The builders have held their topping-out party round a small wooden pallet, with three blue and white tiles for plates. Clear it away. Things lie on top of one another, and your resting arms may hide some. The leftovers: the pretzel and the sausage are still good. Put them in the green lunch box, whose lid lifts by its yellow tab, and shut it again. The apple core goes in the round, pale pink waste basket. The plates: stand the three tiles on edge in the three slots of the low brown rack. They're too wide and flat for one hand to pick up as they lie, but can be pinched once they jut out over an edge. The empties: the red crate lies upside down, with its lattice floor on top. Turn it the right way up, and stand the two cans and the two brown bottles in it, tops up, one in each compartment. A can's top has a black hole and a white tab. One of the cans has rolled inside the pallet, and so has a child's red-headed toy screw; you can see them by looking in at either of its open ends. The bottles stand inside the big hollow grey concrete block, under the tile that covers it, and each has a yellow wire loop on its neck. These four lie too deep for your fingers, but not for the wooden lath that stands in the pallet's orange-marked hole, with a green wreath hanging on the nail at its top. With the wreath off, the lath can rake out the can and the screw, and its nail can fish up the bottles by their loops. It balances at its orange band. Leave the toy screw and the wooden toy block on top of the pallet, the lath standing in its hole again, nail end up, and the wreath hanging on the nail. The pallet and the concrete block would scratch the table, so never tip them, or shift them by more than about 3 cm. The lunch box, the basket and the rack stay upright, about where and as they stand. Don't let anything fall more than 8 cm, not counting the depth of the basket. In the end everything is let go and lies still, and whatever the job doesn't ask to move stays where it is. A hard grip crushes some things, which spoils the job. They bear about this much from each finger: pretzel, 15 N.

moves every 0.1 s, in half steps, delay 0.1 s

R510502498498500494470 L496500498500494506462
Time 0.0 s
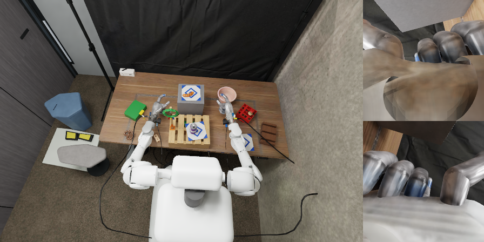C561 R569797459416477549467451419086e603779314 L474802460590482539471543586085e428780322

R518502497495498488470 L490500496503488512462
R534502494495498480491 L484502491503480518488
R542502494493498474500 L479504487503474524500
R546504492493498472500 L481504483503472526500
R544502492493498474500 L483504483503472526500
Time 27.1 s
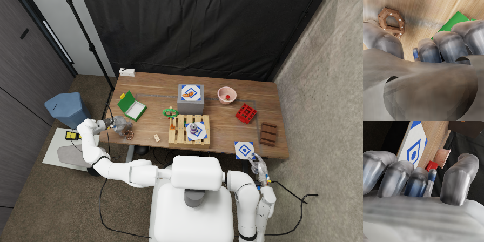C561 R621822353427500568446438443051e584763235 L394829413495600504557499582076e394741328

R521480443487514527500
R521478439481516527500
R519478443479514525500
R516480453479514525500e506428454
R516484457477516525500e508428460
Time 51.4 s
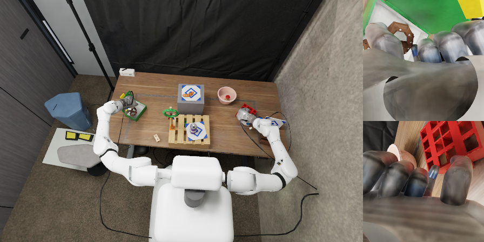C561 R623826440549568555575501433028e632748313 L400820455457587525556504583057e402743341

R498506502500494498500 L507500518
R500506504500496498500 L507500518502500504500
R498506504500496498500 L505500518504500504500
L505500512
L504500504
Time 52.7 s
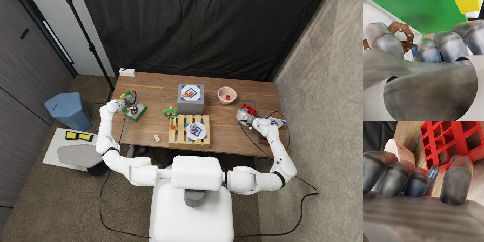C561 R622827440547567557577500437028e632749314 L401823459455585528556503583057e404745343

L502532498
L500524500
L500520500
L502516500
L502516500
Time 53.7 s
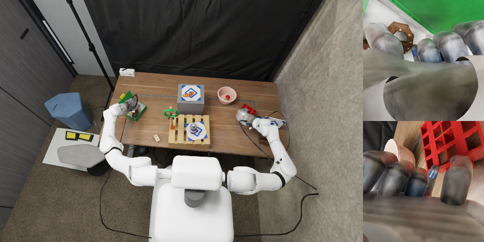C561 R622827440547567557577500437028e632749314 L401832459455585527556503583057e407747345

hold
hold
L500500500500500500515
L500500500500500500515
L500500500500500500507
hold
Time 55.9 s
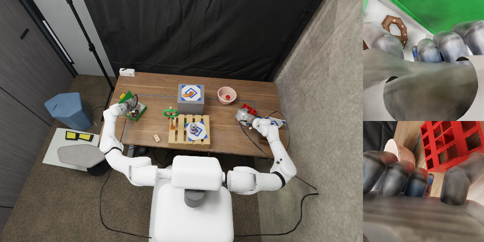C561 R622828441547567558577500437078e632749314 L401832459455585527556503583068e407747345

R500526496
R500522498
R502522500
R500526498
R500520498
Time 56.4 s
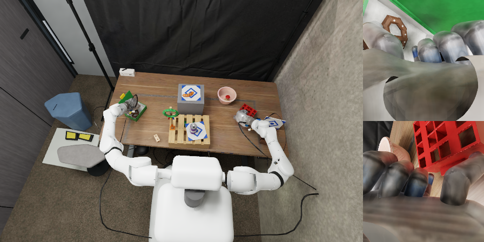C561 R622834440547567557577500437078e630752315 L401832459455585527556503583068e407747345

R500514500
R500514500
R500516500
R500516500
R500510500
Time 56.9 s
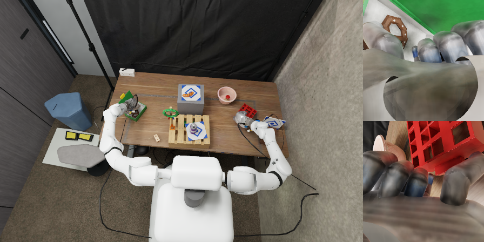C561 R622838441547567557577500437078e629753316 L401832459455585527556503583068e407747345

hold
hold
hold
hold
R500500500500500500460
R500500500500500500460
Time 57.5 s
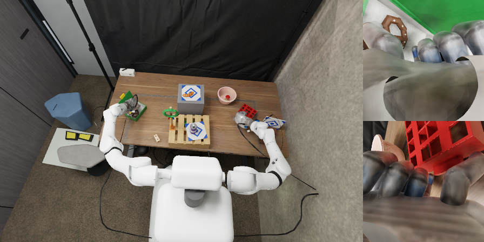C561 R622838441547567557577500437054e629754316 L401832459455585527556503583068e407747345

R500500500500500500460
R500500498500500500460
R500500498500500500460
hold
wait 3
R500470502486504511490
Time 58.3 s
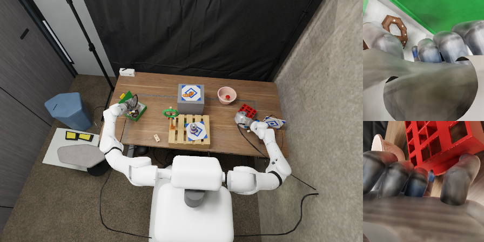C561 R622838440547567557577500437054e629753317 L401832459455585527556503583068e407747345

R500438504475508521490
R503430516479516523490
R503438526485526521490
R497458522485530519490
R493464520487532519490
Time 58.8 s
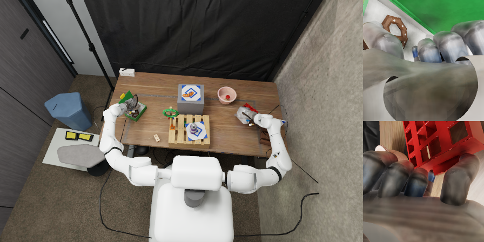C561 R620827441540585535566500425054e628750324 L401832459455585527556503583068e407747345

R495464520489532519490
R495466520489532521490
R497468520491534522490
R497470518493534522490
R497472516493532522490
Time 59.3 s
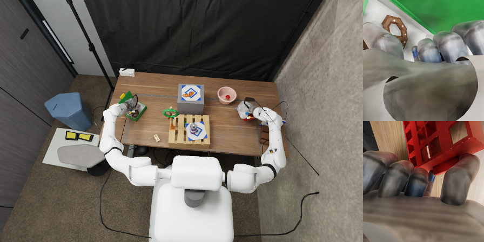C561 R618820445530594515541501409054e623753329 L401832459455585527556503583068e407747345

R495476514493532522490
R495476514495534522490
R495476514495534522490
R494480510497532524490e492518490
R491478512499532524490e493520484
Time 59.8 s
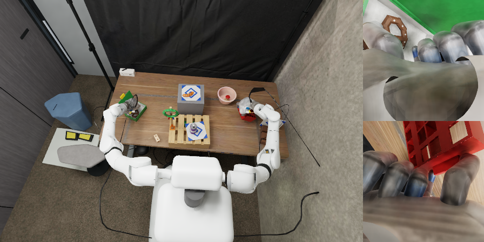C561 R615815448511599503512502401054e619758330 L401832459455585527556503583068e407747345

R494484508499534522490
R488484511501532524490
R488482509503532524490
R488480509505532524490
R486482509505532524490
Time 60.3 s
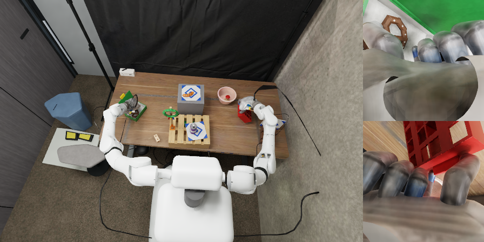C561 R613811450492600503482501402054e615765325 L401832459455585527556503583068e407747345

R488484509505532524490
R486484509509532524490
R486484509511532523490
R486488509513532523490
R488490509515532523490
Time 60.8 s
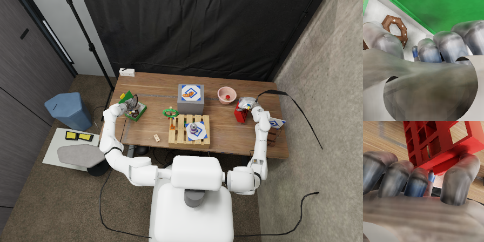C561 R610807452472594517452502412054e604776319 L401832459455585527556503583068e407747345

R486492507515530523490
R486494507515530523490
R488494509517528523490
R488498507519528523490e451526476
R490504506521526523490
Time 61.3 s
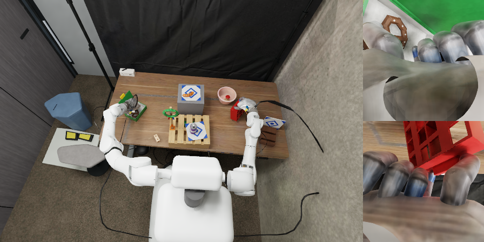C561 R608806454462584538432502427054e593783313 L401832459455585527556503583068e407747345

R486508505521522525490
R488514503523520525490
R494516502527520525490
R509526482517514517490
R522532463506510508490
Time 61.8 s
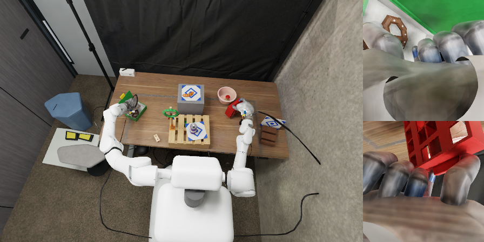C561 R606809455454566560421500439054e582788306 L401832459455585527556503583068e407747345

R540524450498506498490
R541530442490502494490
R547538436484502491490
R547544434482502491490
R545550436482502491490
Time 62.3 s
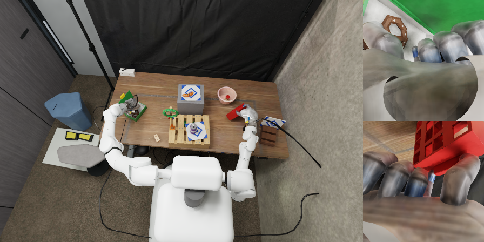C561 R615812442459571558419502441054e584788297 L401832459455585527556503583068e407747345

R543554438482500491490
R537562440482500491490e526494459
R537574438482502491490
R522564457484502497490
R514568461484500497490
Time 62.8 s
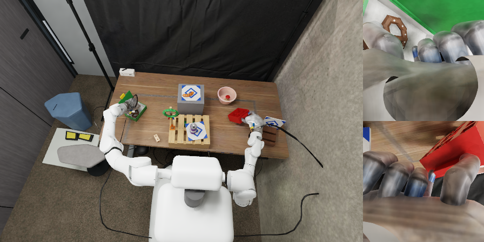C561 R625819432466578552419503442054e589787290 L401832459455585527556503583068e407747345

R510570465484500497490
R510564465486500497490
R503542478490500498490
R501534484492498498490
R501532488494498496490
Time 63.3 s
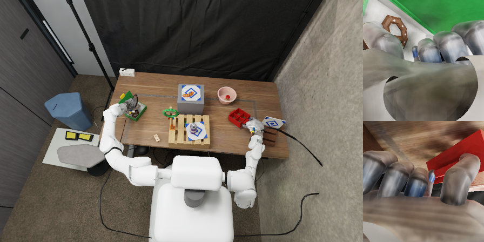C561 R628830426468584545419501442054e590787287 L401832459455585527556503583068e407747345

R501532488494500496490
R502528490494500498490
R500522492
R502522492496500498490
R502522490496500498490
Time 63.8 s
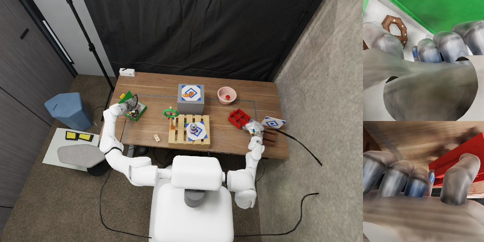C561 R628834424470585543419501442054e590787287 L401832459455585527556503583068e407747345

R502522490494500498490
R502516492
R500512496
R500510496
R500508498
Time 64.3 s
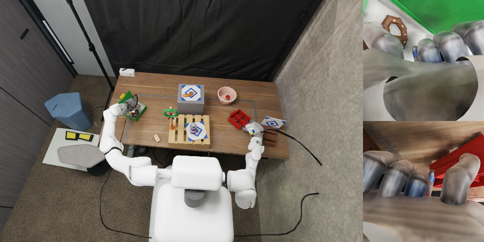C561 R629835424471586541419500442054e591787287 L401832459455585527556503583068e407747345

R500506498
R500506498
R500506498
R498504498
hold
hold
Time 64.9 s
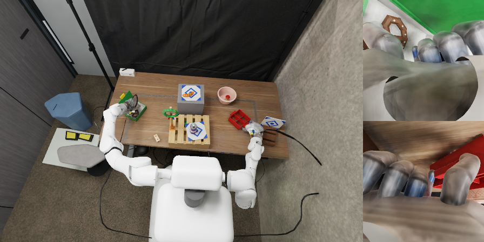C561 R629836423471587541419500442054e591787287 L401832459455585527556503583069e407747345

R498500500500498500525
R500500500500498500525
R500500500502500500520
hold
hold
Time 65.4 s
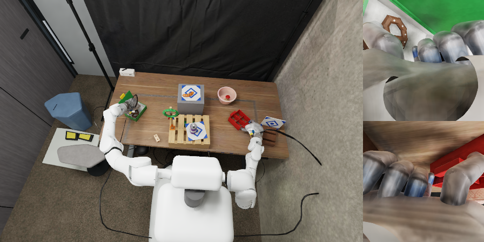C561 R628837423471587540419500441074e591787286 L401832459455585527556503583069e407747345

hold
hold
hold
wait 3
R500476500 L500478500
R502454500 L500456500
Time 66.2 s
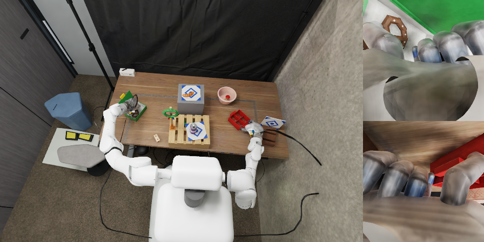C561 R628834423470587540419499441074e591786285 L402830459455585527556504583069e406746345

R484438501504492506500 L512424503498498496500
R466436498509484512500 L524406503496496492500
R453454488506484510500 L547422510497496486500
R445470483502488504500 L557448511497496484500
R435480483502488504500 L564470505493496482500
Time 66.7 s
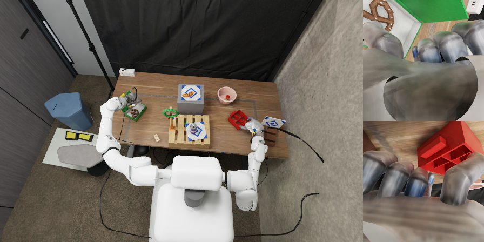C561 R620824421460582540425497434074e591786282 L410815459462590522553502585069e405744345

R429478483502488502500 L570470505493496480500
R431476479500488500500 L568468507493496480500
R429472479500488498500e494494468 L566472507493496482500
R457482488500494498500 L540482506495498488500
R455484486500494498500 L540482504495496488500
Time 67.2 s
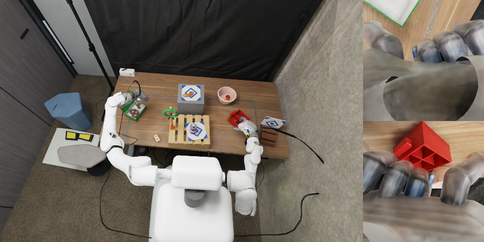C561 R604818417457582537431497427074e588785275 L427809460476596514550500587069e409746349

R443480483500492498500 L552476503493494484500
R427474481502488498500 L568472507493496480500
R453484488500494500500 L542482506497498488500
R453484488500494500500 L540482506497496488500
R441478487500492498500 L552478503493494484500
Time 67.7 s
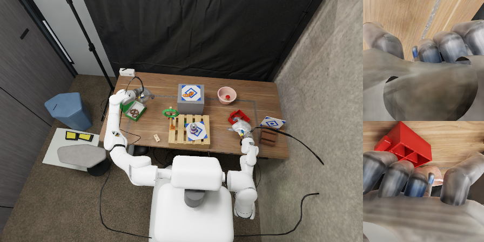C561 R593814414455582535435498424074e586785271 L437804460487599509547498588069e412747351

R425474484500488498500 L568474505493496482500
R451482490500492500500 L542482504495498488500
R453484490500494500500 L544480504495496488500
R443480489500492498500 L554476503493494484500e508504506
R423474486500488498500e500498492 L570472505493496480500e512506507
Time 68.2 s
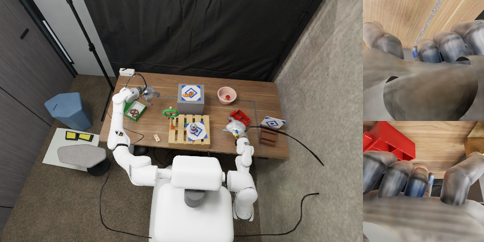C561 R579809411454583532441499419074e584785269 L452798461502600502543497590069e415749353

R452482492500494500500e504498496 L538488502496498490500
R450484492500494500500 L542486504496496490500
R439480491500492498500 L556478503493494484500
R423474490500488498500 L572474503493496480500
R450482492500492500500 L542484500495498488500
